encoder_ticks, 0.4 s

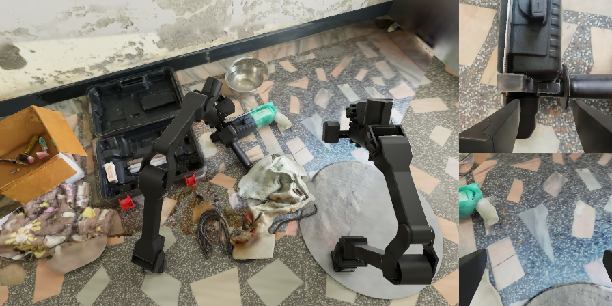R joints 0 69 73 -45 1 -1, 348 -312 285, 75 -2 -66, 0 -100 3, 86. L joints -23 125 117 -59 10 34, 463 78 142, 29 -32 -90, -85 -52 -9, 38. Camera -153 37 965, 52 2 -86, 0 -100 -2
2047,2838,2884,1532,2059,2035,86,1782,3466,3384,1378,2165,2440,38

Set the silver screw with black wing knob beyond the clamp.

2047,2838,2884,1532,2059,2035,86,1765,3374,3224,1374,2144,2342,38
